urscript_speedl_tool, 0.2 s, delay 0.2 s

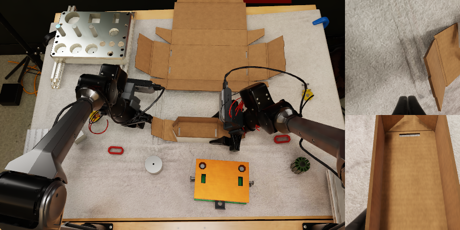R 69 832 283, -71 70 3, 5 0 100, 64. L -143 788 291, 33 94 -3, 89 -33 -31, 0. Camera 853, -6 93 37, 100 7 0

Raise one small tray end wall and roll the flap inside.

speedl(in_tool([0.000, 0.000, 0.000, 0.00, 0.00, 0.00]), a=5) # right
rq_move(96) # right
speedl(in_tool([0.001, -0.013, 0.112, 0.00, 0.01, -0.35]), a=5) # left
rq_move(255) # left
